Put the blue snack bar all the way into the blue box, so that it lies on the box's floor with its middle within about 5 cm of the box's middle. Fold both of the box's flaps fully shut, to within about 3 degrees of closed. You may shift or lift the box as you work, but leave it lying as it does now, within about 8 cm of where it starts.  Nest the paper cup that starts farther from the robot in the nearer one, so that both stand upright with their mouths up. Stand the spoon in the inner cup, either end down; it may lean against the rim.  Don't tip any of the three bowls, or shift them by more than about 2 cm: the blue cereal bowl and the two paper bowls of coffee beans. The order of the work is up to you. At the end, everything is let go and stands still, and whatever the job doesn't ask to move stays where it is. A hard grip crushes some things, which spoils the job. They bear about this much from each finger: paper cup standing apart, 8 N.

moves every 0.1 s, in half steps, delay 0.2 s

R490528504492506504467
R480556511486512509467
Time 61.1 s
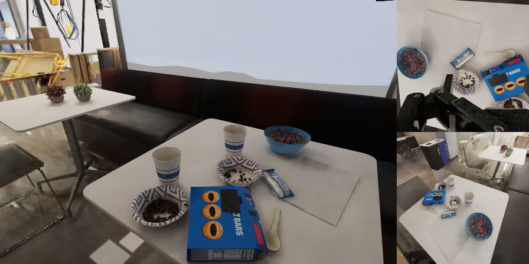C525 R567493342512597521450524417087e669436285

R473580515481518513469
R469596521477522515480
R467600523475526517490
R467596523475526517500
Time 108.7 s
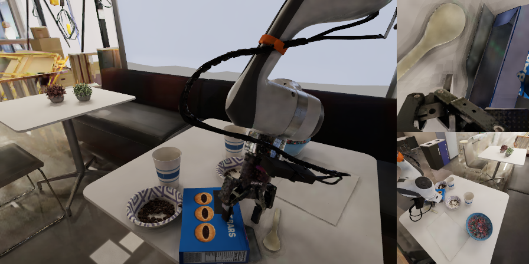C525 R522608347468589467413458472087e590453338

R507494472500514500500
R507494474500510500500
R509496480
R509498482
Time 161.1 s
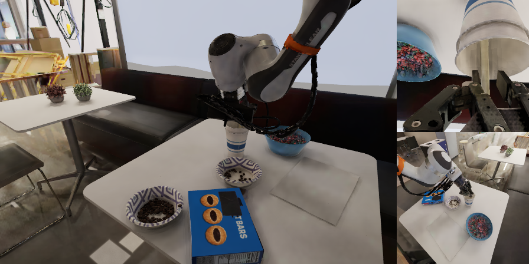C525 R537576440527577557409502541028e590455341

R496502504
hold
hold
hold
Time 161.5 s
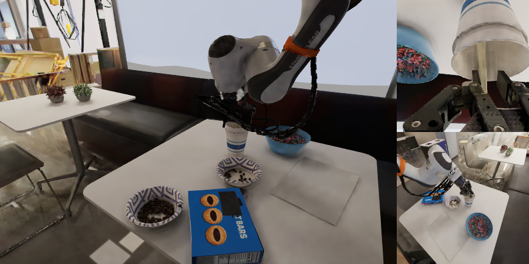C525 R537577441526577558409500541028e590455341

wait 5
R495458486500500500540
R489418472500500500540
R491392470500500500540
R499378470498500498540
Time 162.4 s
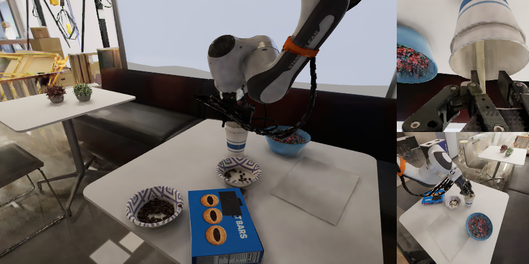C525 R536576441526577559409500541035e590455341

R509380472496500496538
R517390469494500496529
R521400467492502496520
R520404463492502496510
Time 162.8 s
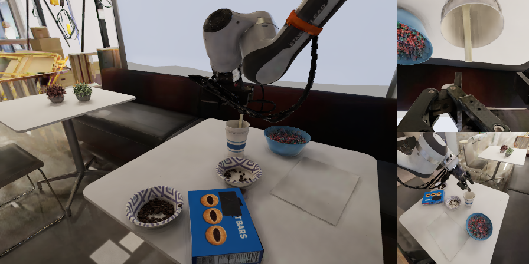C525 R532560441525575561408497540072e594449337

R521434465490500496500
R519462467490500496500
R519486469490500496500
R519500473492500496500
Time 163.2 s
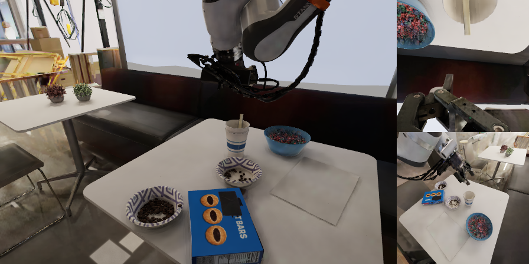C525 R532546440525575562409497540087e599444334

R517502473492500496500
R515500475492500496500
R513496479494500498500
R509492486
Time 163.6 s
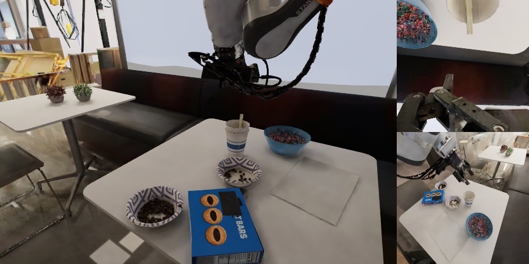C525 R533546439525576560408498540087e600443333

R508494494
R506498498
hold
R500504504
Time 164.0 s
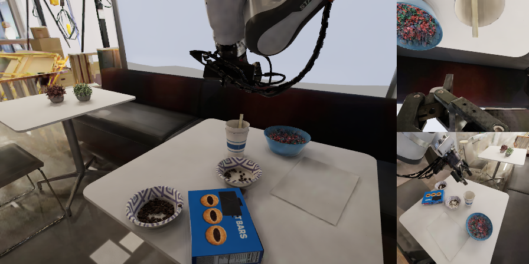C525 R534545436526577559408500540087e602442333

R498504504
R496502504
R496502504
R496502504
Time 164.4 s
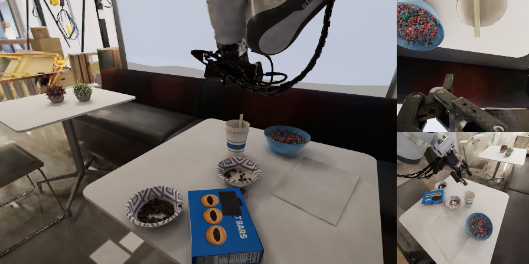C525 R535545436526577559408500540087e603442333

R496502504
R496502504
R496502504
R496502504
R496502504
R496502504
R496502504
R496502504
R496500504
R494500504
R496500504
R496500502
hold
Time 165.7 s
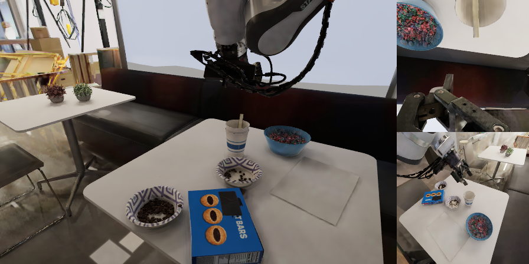C525 R535546436526577559408500540087e602442333

done
